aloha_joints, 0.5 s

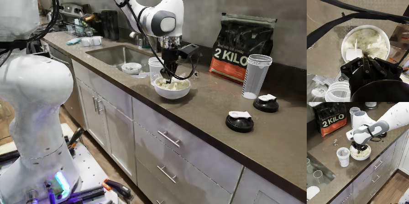R joints 32 12 -25 -125 8 136 -106, 549 73 61, 0 0 -100, -95 -32 0, 0. Camera -20 -492 432, 56 66 -51, 76 -64 0
[0.562, 0.216, -0.435, -2.182, 0.142, 2.381, -1.843, 0.00]

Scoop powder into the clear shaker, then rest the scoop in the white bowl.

[0.551, 0.160, -0.444, -2.089, 0.097, 2.242, -1.823, 0.00]
